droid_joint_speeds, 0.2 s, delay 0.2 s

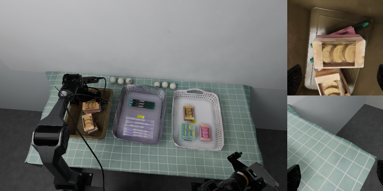R joints -61 24 -17 14 34 -13, 118 -445 183, 51 -64 -57, -78 -62 -1, 100. L joints 5 107 -84 -3 69 -7, 377 306 135, 8 1 -100, 18 -98 0, 99. Camera -30 0 980, 49 2 -87, 8 -100 2

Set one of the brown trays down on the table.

[0.00, 0.00, 0.00, 0.00, 0.00, 0.00, 0.00, 0.01, 0.09, 0.15, -0.01, -0.24, 0.02, 0.00]
